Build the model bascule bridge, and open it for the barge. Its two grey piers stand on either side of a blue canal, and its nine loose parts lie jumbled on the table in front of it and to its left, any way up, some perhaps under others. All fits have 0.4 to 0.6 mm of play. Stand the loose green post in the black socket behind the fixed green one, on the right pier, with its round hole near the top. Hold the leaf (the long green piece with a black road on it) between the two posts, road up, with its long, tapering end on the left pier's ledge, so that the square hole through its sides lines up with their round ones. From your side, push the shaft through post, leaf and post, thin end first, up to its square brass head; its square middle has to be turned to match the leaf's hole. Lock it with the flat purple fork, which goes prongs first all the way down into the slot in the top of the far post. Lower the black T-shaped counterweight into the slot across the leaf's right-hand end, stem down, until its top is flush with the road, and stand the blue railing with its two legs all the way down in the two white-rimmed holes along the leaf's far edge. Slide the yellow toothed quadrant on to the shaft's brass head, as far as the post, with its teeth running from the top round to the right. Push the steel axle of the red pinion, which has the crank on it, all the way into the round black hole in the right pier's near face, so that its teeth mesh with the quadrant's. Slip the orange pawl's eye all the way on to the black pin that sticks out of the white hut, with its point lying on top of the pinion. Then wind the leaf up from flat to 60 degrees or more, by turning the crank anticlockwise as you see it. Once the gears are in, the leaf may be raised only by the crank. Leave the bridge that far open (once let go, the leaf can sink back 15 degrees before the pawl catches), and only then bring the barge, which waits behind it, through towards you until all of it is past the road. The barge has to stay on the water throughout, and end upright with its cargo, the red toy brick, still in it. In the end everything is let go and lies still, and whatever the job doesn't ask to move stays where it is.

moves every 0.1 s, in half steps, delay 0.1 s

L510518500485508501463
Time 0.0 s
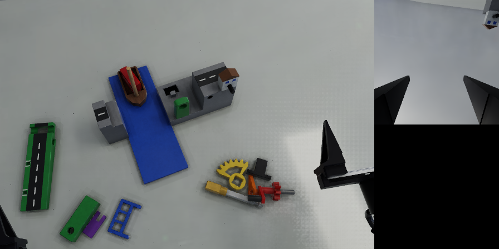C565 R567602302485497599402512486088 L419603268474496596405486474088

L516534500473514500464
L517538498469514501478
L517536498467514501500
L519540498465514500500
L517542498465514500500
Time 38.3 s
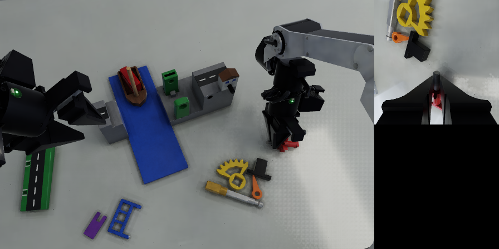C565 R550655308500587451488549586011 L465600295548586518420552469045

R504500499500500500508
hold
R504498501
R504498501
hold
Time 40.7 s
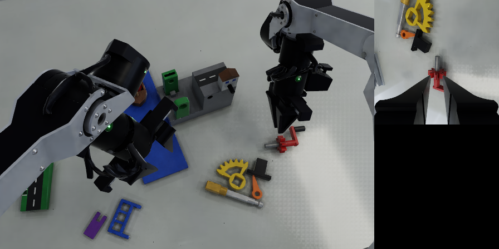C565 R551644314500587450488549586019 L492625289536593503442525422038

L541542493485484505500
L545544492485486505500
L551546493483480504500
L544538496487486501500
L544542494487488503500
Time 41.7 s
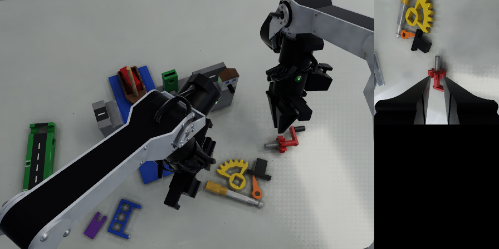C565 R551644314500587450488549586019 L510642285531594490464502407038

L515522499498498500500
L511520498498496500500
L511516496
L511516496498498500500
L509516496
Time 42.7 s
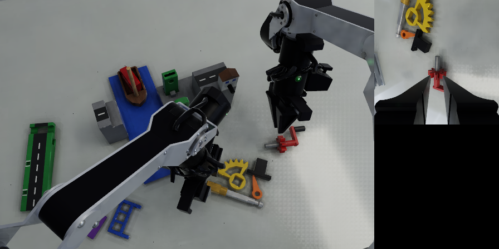C565 R551644314500587450488549586019 L513649285531594488466499406038

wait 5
L505514497
L509524496
L511528496
L508526494
L503518497
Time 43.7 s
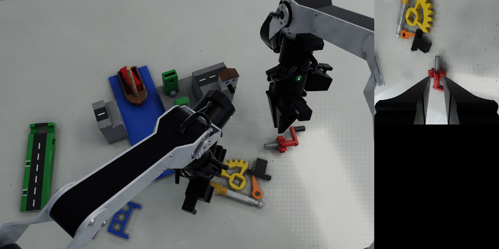C565 R551644314500587450488549586019 L516652285532594489467500406038

L503514497
L503516497
L503518497
L501518496
L501514496
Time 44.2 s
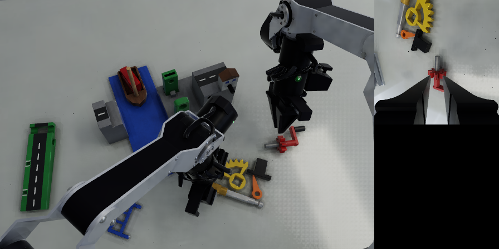C565 R551644314500587450488549586019 L517656284532594489467500406038

L500510498502500500462
L498506498502500500462
L498502498500500500477
L498502500500500500482
L498502500500500500482
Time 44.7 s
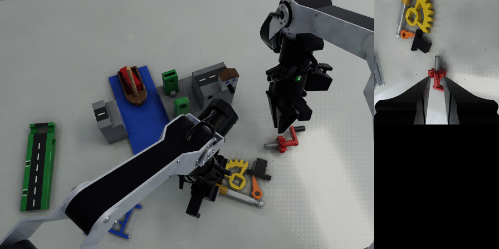C565 R551644314500587450488549586019 L517656284532594489466501406018

L498502500500500500482
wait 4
R527486500508494508500 L498472500500502502490
R553474502517490516500 L498444498
R553474502518496512500 L502444502502504498490
R553470502520496513500 L510448509509514496490
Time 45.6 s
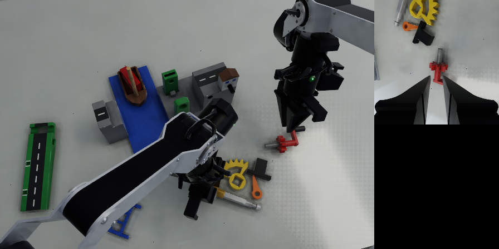C565 R558641314496590456481542589019 L516652283530595487466498406018

R558468499523488517500 L509462504511522498490
R547474500518494512500 L508472500506518499490
R551472501518496512500 L508478500508522500490
R557470501521490517500 L508482500512530501490
R549476501517496514500 L508486500508522500490
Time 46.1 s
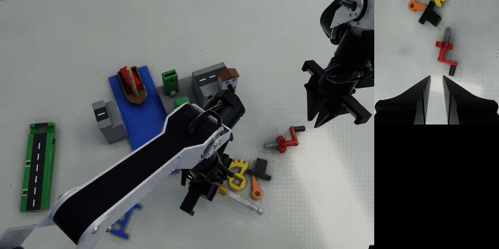C565 R570636314488594469466525590019 L516648283527596487447504415018

R549472503520498513500 L509488498508524502490
R555470502523490517500 L507488497510530502490
R551476501518496512500 L509488498508522500490
R524488501509502504500 L509486498508524500490
R502496500 L507486497512534503490
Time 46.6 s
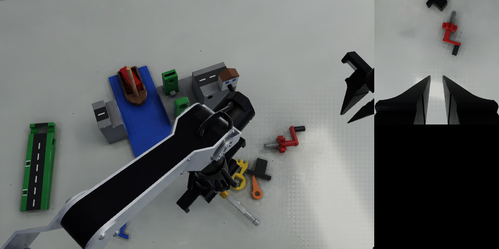C565 R581630314479596480461511591019 L517647282522597488430507429018

L509484496512538503490
L510484494512538503490
L509486496512538503490
L509486496512538503490
L509486496510538502490
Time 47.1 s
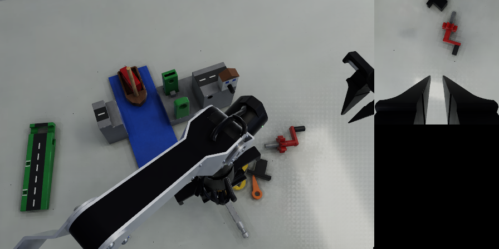C565 R581630314479596481460510591019 L517646280515598490410510458018

L509488496508538502490
L507488495507538504490
L507490495507538504490
L509490496507538504490
L509490496507538504490
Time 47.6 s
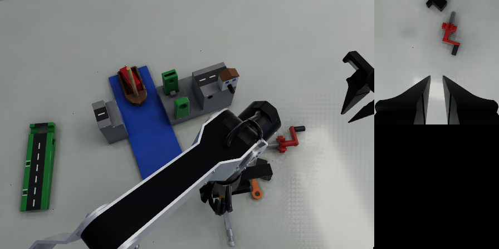C565 R581630314479596481460509591019 L518646279508599492400507495018

L507490495507538504490
L507490495507538504490
L507490495505538503490
L507490495505540503490
L507490495507538506490
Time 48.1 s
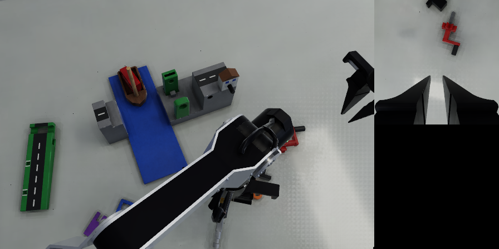C565 R581630314479596481460509591019 L518645278502600495404503526018

L507490495507538506490
L510490494505540505490
L508492494503538505490
L507492495503538505490
L507494495503538507490
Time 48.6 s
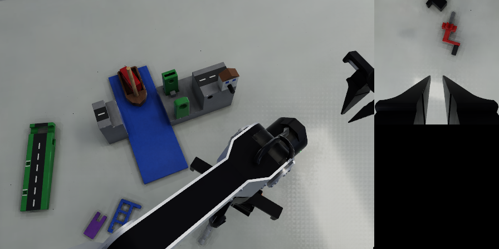C565 R581630314479596481460509591019 L519645277495600498419497558018

L507494495503538507490
L507496495503538507490
L507494495503538507490
L507494495501538506490
L507494495501540506490
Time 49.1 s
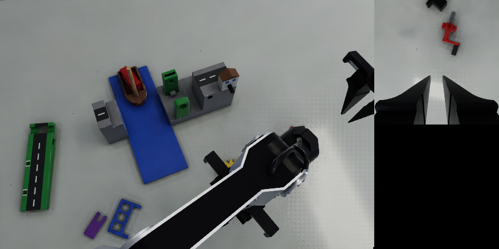C565 R581630314479596481460509591019 L519646276489599501443493582018

L507494495503538507490
L507494495503538507490
L508494494503540507490
L507496495501538506490
L507496495500538508490
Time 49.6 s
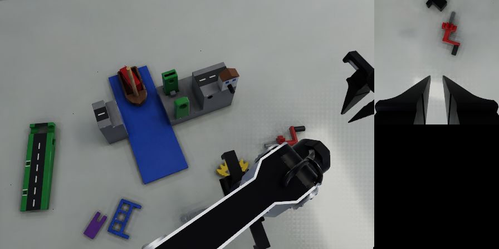C565 R581630314479596481460509591019 L520646275484598506476490596018

L505498495500538510490
L508500494498538510490
L510498494498538510490
L507498495500536510490
L507498495498536510490
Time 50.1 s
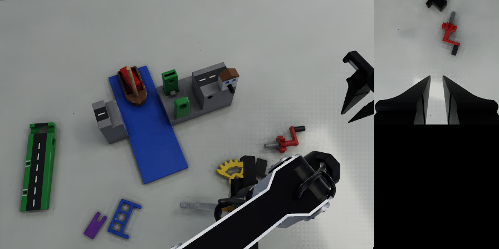C565 R581630314479596481460509591019 L521648274477597511514492599018

L507498495498538510490
L507500497498538510490
L507500495498538510490
L507500495500538510490
L509498496500538510490
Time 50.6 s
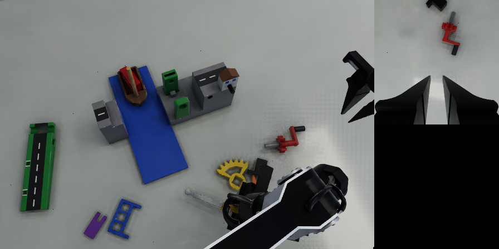C565 R581630314479596481460509591019 L522649273472595517547498588018

L507506495498534508490
L507514495498530508490
L503518497501516504490
L502518498
L502512500
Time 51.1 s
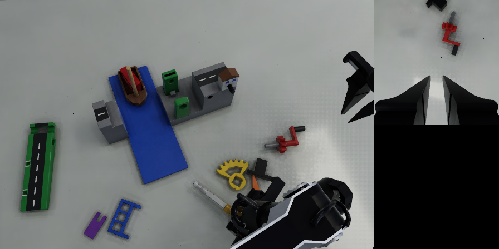C565 R581630314479596481460509591019 L523654272471594520560501580018

L502510502
L502510502
L502506502
L502504502
L503506503
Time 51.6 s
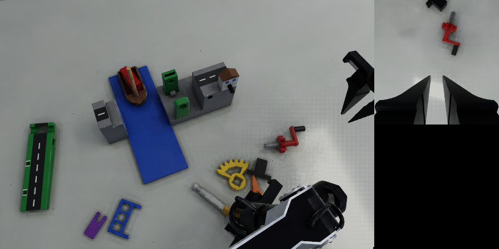C565 R581630314479596481460509591019 L523656272471594520560501580018

L503504503500502500514
L503500503500502498510
L502500502500500498508
L502496500
L502496500
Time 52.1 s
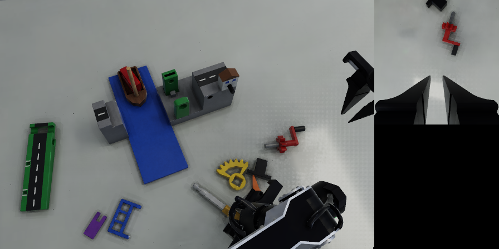C565 R581630314479596481460509591019 L523657272472594521561501579028

L502496500
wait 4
L512464492
L522428484
L510428502504490493540
L489448522507478485540
L460474540506468483531
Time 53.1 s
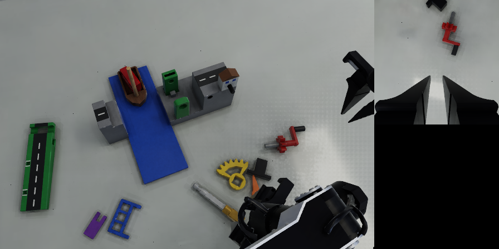C565 R581630314479596481460509591019 L525646272474594521556497583061

L441490552504464482512
L435494553504462482500
L436496549504462480500
L439492550504464480500
L438494549504464480500
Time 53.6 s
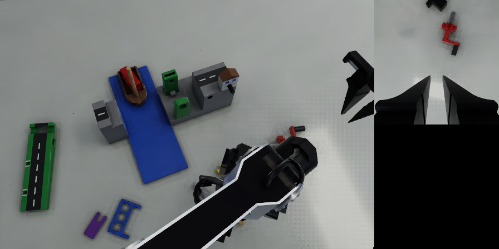C565 R581630314479596481460509591019 L511644284483597518527487595073

L435494545506462481500
L432496540506462483500
L429496533506464483500
L428496529508464481500
L423496524508462481500
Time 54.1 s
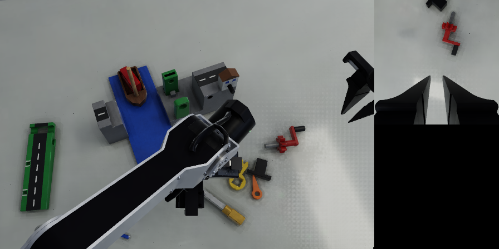C565 R581630314479596481460509591019 L496643294493598520493479598073

L422496519508462481500
L422498517508464483500
L422498517508464483500
L421498515508464481500
L421498513508462481500
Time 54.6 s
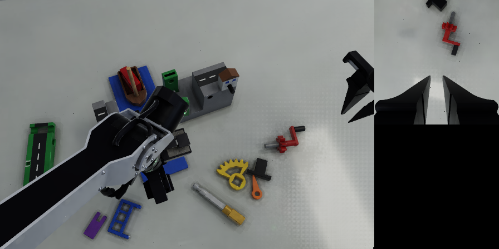C565 R581630314479596481460509591019 L479643299502596526460476589073

L421498505510462482500
L422500501510464482500
L422500493510464482500
L421502486512464484500
L422502482512464484500
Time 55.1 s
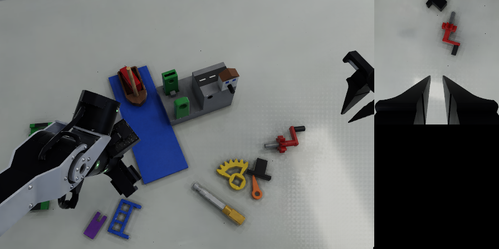C565 R581630314479596481460509591019 L461643299507593537432477569073

L424502481512464482500
L424502481512464482500
L425504479512464482500
L428506473514464485500
L431506470514464485500
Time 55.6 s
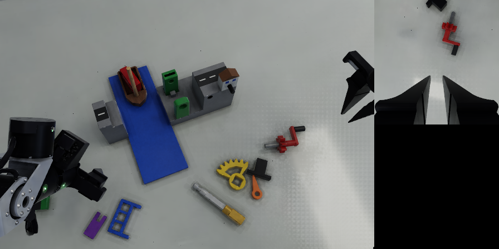C565 R581630314479596481460509591019 L443643295507587549411483543073

L435508463516464485500
L437508459516464485500
L441510452516466485500
L443508452518466486500
L464506467510478490500
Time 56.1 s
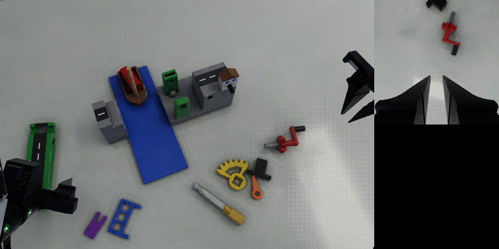C565 R581630314479596481460509591019 L429645286502578562401492513073

L469506473508482492500
L469504474510480490500
L465506472510478492500
L476506478507486495500
L485510495505492497500
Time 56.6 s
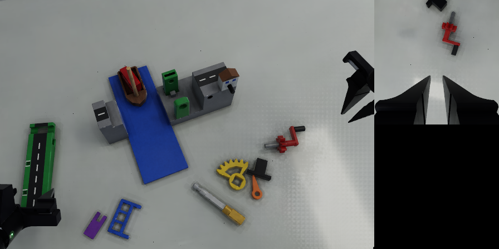C565 R581630314479596481460509591019 L422646281497574567400498498073

L489514504503494497500
L490516506503494497500
L491520502501494496500
L493518503
L493518503500496498500
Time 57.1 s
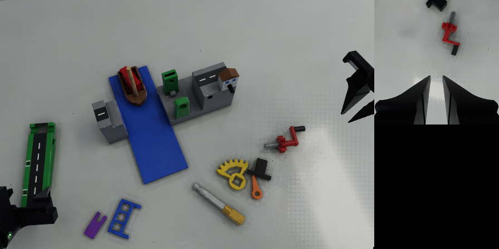C565 R581630314479596481460509591019 L420648282495571570400500494073

L493518503501494496500
L494514499
L497508497
hold
hold
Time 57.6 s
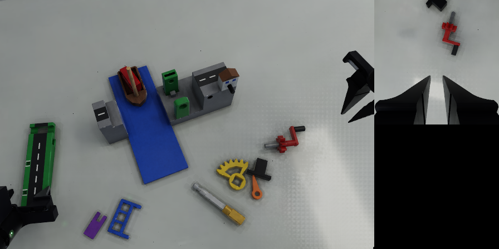C565 R581630314479596481460509591019 L419650283495571570400501491073

hold
L500512508
L500520516
L500524516
L501520515
L499512512
L500510510
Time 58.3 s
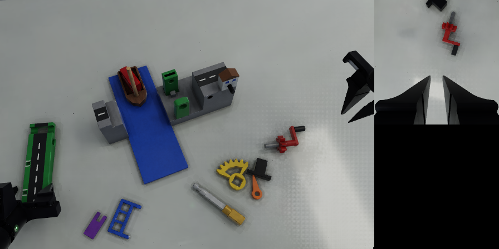C565 R581630314479596481460509591019 L419655286495572570400502491073

L499510512
L501510515
L501510515
L500508510
L501504506500502502460
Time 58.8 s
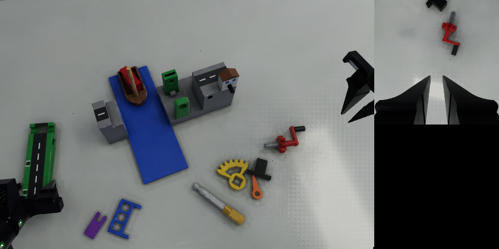C565 R581630314479596481460509591019 L418657288495572570400502491073

L501500504500502502460
L501498504500500500460
L499498504500500500460
L499498504502500502460
L500498502502500500460
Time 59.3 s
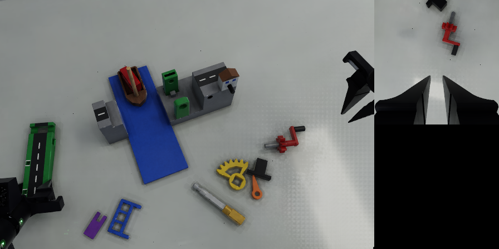C565 R581630314479596481460509591019 L418657288495572569400502491054

hold
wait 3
L502464500500502500490
L506430501500504502490
L520406513500516502490
L533394526502528502490
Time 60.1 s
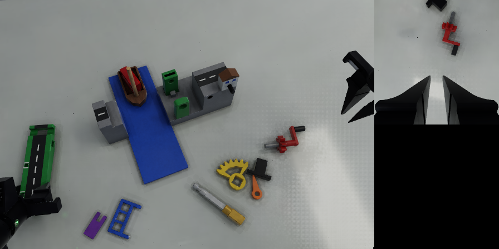C565 R581630314479596481460509591019 L420650287498576566400501495054

L547396529500536502490
L553400528499538504490
L559408530498540502490
L562416533498540500490
L561426538496540499490
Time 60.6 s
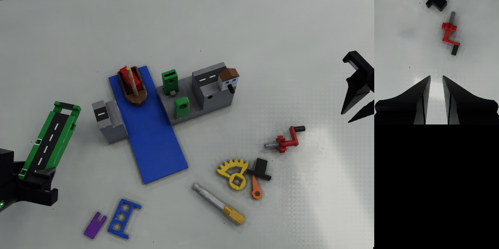C565 R581630314479596481460509591019 L433630292518579559404501527054

L563436539496540499490
L562448543496540499490
L562458543496538499490
L542472532497524497490
L543480534497526497490
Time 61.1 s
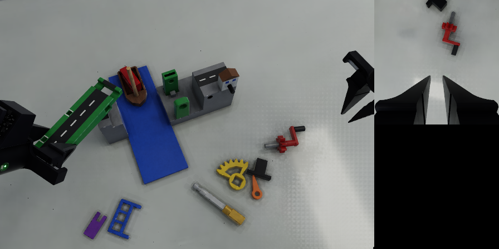C565 R581630314479596481460509591019 L447619301536581547418504557054

L553486539497534497490
L545484535499526496490
L543492536497524495490
L550498542497530495490
L544496541499526496490
